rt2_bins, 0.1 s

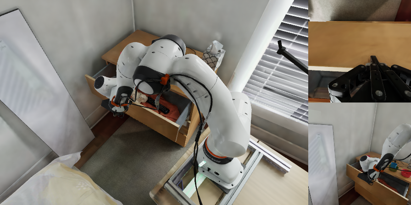R 602 26 -53, 1 -45 -89, 98 16 -7, 0. Camera -41 436 888, 44 -44 -78, -71 -70 0

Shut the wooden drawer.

0 130 118 128 128 128 128 255
